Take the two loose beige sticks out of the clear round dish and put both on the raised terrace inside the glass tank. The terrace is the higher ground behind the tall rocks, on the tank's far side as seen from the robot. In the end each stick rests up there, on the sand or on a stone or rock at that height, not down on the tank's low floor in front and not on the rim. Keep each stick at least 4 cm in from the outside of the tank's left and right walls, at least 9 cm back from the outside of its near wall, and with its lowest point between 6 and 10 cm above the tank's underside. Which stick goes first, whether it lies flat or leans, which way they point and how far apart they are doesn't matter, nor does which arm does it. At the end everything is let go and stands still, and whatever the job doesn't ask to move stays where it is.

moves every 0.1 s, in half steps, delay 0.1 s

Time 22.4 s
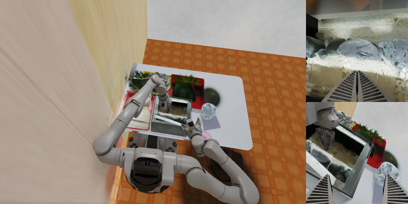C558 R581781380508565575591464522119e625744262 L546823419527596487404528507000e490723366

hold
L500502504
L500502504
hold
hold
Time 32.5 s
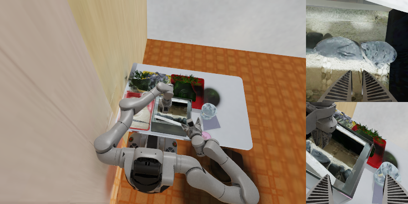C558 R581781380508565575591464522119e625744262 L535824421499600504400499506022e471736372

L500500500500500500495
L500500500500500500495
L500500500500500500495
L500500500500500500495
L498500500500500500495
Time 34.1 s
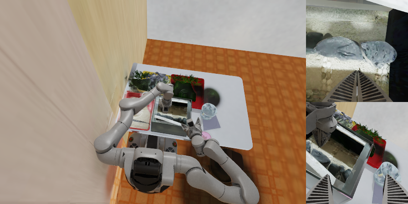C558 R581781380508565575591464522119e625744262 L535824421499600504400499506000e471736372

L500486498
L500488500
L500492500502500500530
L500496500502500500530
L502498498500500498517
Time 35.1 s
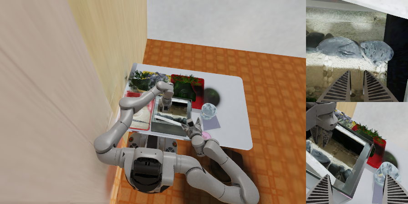C558 R581781380508565575591464522119e625744262 L535821421499600503400499506029e470733373

hold
L498502500500502500495
L498504500500504502495
L498504500500504502495
L498504502500502502495
L494504503500500502495
L496504502500500502495
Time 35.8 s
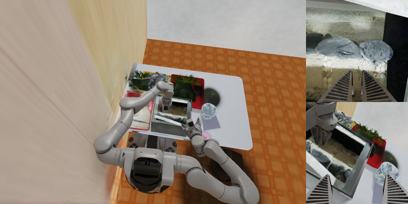C558 R581781380508565575591464522119e625744262 L535821421498600503400498508019e471733373

L494506503
L494506501
L494506501502500502500
L494506501
L496506502e506508495
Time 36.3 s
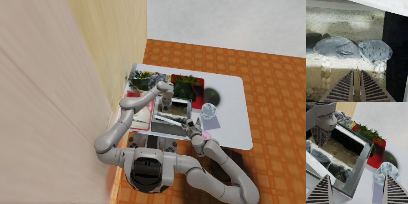C558 R581781380508565575591464522119e625744262 L534822421498600504400497508015e471734373

L496508502e508508495
L496510500
L498510498
L498508498
L498506500
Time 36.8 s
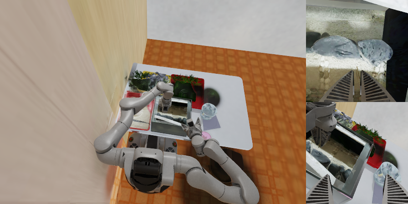C558 R581781380508565575591464522119e625744262 L534823421497600504400497507015e471735373

hold
hold
hold
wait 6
L500504500
L500504500
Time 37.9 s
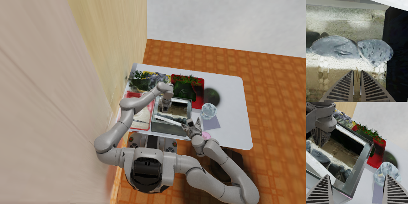C558 R581781380508565575591464522119e625744262 L534824422497600504400497507015e471735373

L500504498
hold
L500502500500500500495
L500502500500500500495
L502502500500500500495
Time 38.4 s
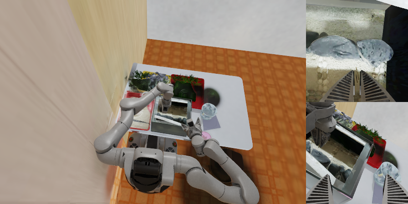C558 R581781380508565575591464522119e625744262 L533824422497600504400496507011e471735372

L502500498500500500495
L502500500500500500495
hold
hold
hold
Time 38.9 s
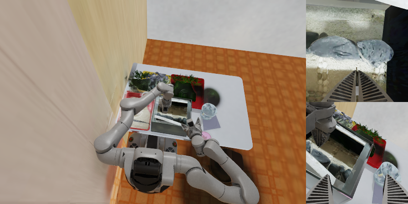C558 R581781380508565575591464522119e625744262 L533824421496600504400496508001e471735372

hold
L502500500500500498508
hold
hold
hold
hold
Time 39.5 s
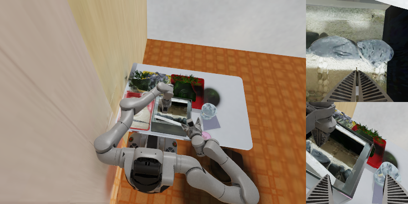C558 R581781380508565575591464522119e625744262 L534824421497600504400497508001e471735372

L500500500500500500514
L500500500500500500510
L502500500500500500506
L500500500
L500500500
hold
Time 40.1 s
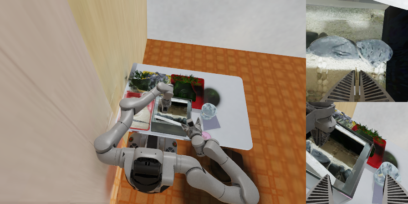C558 R581781380508565575591464522119e625744262 L533824422497600504400496508010e471735373

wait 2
L500502500
hold
L500502500500500500495
L500502500500500500495
L496502500500500502496
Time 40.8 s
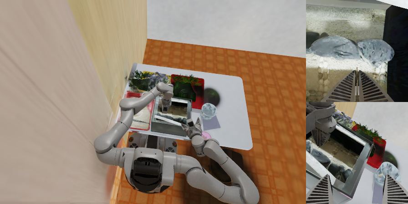C558 R581781380508565575591464522119e625744262 L534824421498600504400497508003e471735373

L496502500
hold
hold
L496502500500500502508
hold
hold
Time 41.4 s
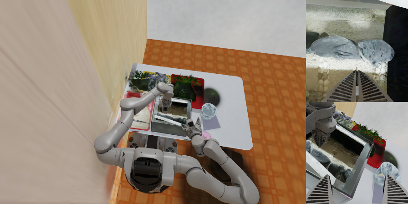C558 R581781380508565575591464522119e625744262 L534824421497600504400497508001e471735372

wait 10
L498496500
L498492500
L500488500
L506484499500500498500
L508480499
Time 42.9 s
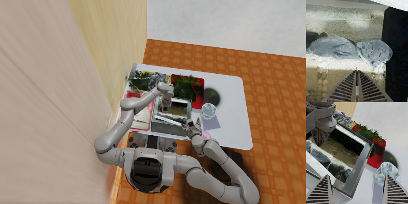C558 R581781380508565575591464522119e625744262 L533823421496600504400496508001e471735372

L506480501500500496500
L502486504
L498492504
L500496502
L502496502
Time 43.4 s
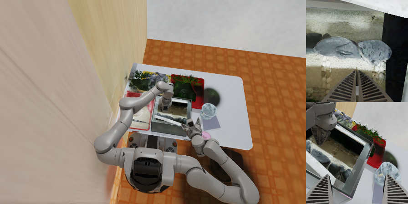C558 R581781380508565575591464522119e625744262 L534821421498600504400498508001e470734373

L502496502
L502496502
L502496500
hold
hold
hold
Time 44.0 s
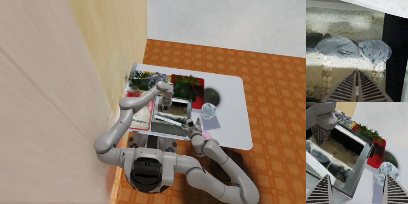C558 R581781380508565575591464522119e625744262 L534821421498600504400498508001e470733373

hold
L502496500
L504492500498502498500
L508490501500504496500
L512492499500506496500
L516494498500504496500e506504497
L518498498499504494500
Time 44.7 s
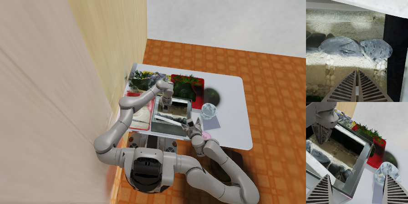C558 R581781380508565575591464522119e625744262 L536819421501600503400500509001e470732374

L510500497
L508504497
L510506499500502498500
L512508497500502496500
L504506498
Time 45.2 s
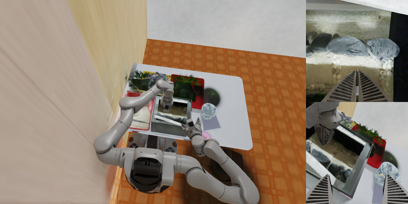C558 R581781380508565575591464522119e625744262 L540819421504600503401504510001e471733373

L502508498
L504510500500500498500
L506512497
L502512498
L502510500500502498500
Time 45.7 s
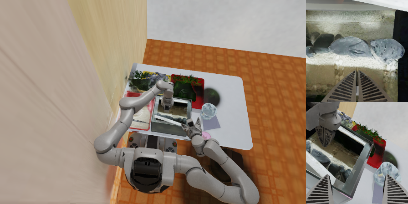C558 R581781380508565575591464522119e625744262 L541820421506600503401506510001e471733373

L504510500
L500510498
L498510498
L500508498
L500508498
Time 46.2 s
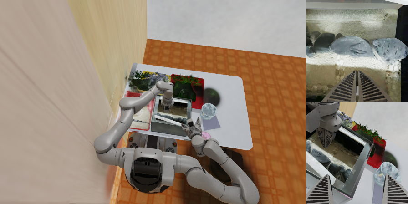C558 R581781380508565575591464522119e625744262 L542821421508600503401507510001e471734373

L502510496
L502510496500502500500
L500508496e492506501
L498506498
L498508498
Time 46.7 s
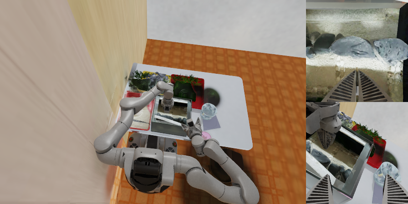C558 R581781380508565575591464522119e625744262 L543822421508600503401507511001e471734373

L500508498
L500510500
L500510500502500500500
L500508498e492506501
L496506498
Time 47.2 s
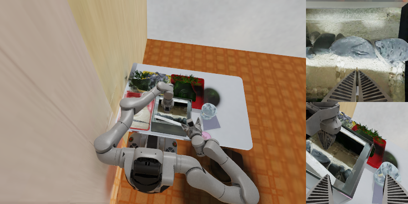C558 R581781380508565575591464522119e625744262 L543824421508600503401508511001e471735373

L498504498
L498504500
hold
hold
hold
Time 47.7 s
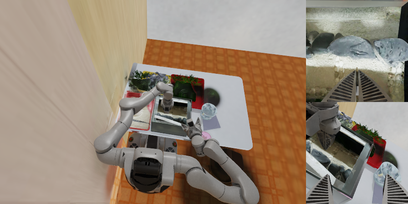C558 R581781380508565575591464522119e625744262 L543824421508600503401508511001e470735373

hold
hold
L500500498500500500515
L500500500500500500515
L500500500500500500509
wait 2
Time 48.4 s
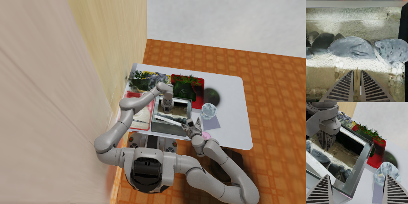C558 R581781380508565575591464522119e625744262 L543824421508600503401508511015e470735373

hold
L498488500498502498500
L498476500498504498500
L496468502498506496500
L498468502498506496500
L496468502498506496500
L498476502
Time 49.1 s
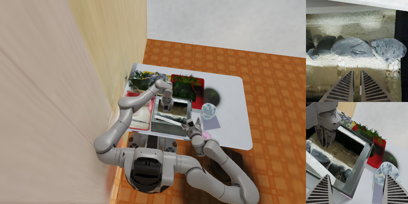C558 R581781380508565575591464522119e625744262 L543820420510599501402510514015e469733374

L496476504500504498500
L498472502498504496500
L498466502497506494500
L496470502498504496500
L496470502500506496500
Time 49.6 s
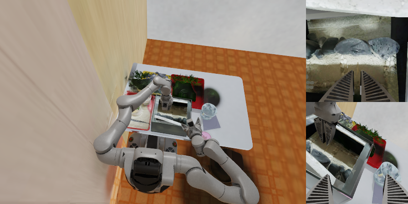C558 R581781380508565575591464522119e625744262 L542813420513599499403513518015e468730375

L498470502500506496500
L498466502499506494500e498494502
L498470502498504496500
L492474505500506498513
L498470502500506496513
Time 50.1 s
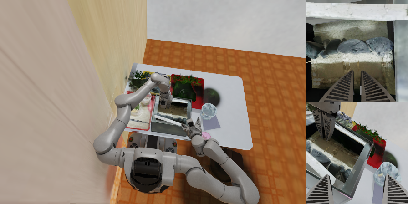C558 R581781380508565575591464522119e625744262 L541806420517599497404517523018e467729376

L500466500499506494507
L498472502499504494500
L498472502500506496515
L498468502500506496515
L498466502499506494508
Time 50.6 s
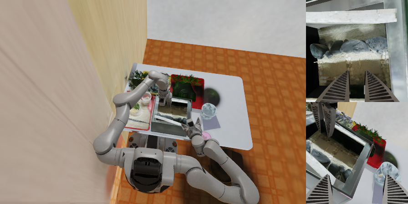C558 R581781380508565575591464522119e625744262 L541799420520598495406521527037e465726376

L498478502
L496480502502504496510
L498472500502506496510
L498476502500504496505
L498488504
